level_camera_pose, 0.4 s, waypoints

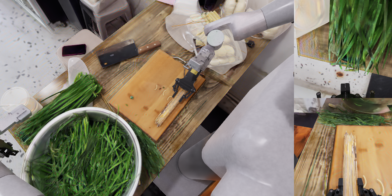R 124 706 298, -52 50 -69, -80 -1 60, 25. L -500 685 100, -23 96 17, 78 29 -56, 0. Camera 751, 0 92 38, 100 0 0
R531677324448550431420499560025 L375671275477596517578529444000

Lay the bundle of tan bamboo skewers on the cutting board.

R531677324449550430420500559000
